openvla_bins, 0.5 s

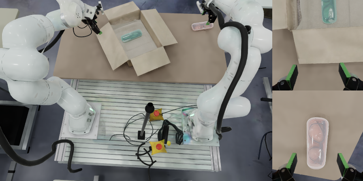R 500 -513 1278, -10 37 92, -20 -91 35, 87. L -245 -405 1151, 33 17 93, 44 84 -31, 87. Camera 1095, 0 -35 -94

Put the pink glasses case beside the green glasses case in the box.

129 139 160 129 130 131 254 128 128 128 128 128 128 255
